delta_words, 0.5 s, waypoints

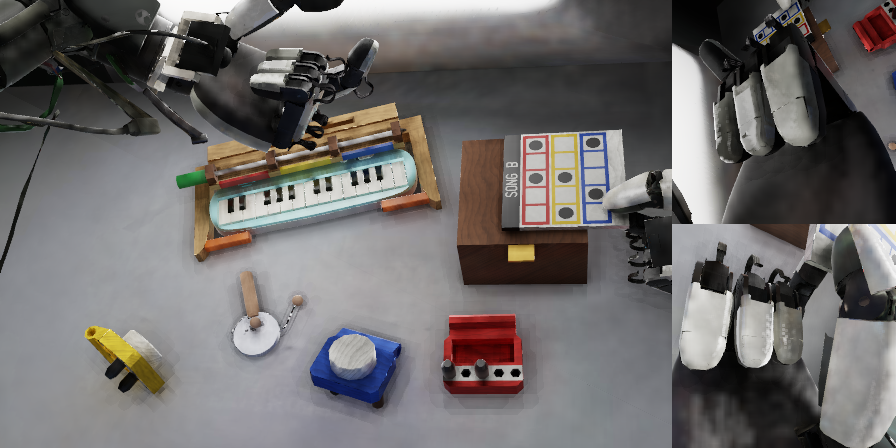R 123 643 481, -59 0 81, 0 -100 -1, 5, tips 40 89 65, 42 58 71, 22 76 5, 36 77 -8, 48 76 -26. L -86 433 551, 84 -10 54, 35 85 -39, 34, tips 37 -96 65, 37 -36 68, 23 -70 6, 37 -68 -8, 51 -65 -21. Camera 719, -18 77 61, 98 22 0

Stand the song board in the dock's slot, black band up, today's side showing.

R right 1 up 3 away 1 tipaway 0 close 5t500500500 L left 17 away 4 tipaway 19 cw 10 tipright 2 close 1t500500500i500499500
